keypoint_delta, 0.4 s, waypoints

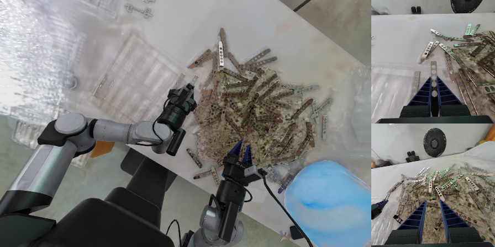R 229 589 -187, 42 50 75, 83 12 -55, 37. L 25 713 36, 40 61 69, 86 0 -51, 15. Camera 756, 0 98 -18, 100 0 0

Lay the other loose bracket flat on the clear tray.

R493485504505536475488540469 L476524483490502504517502489
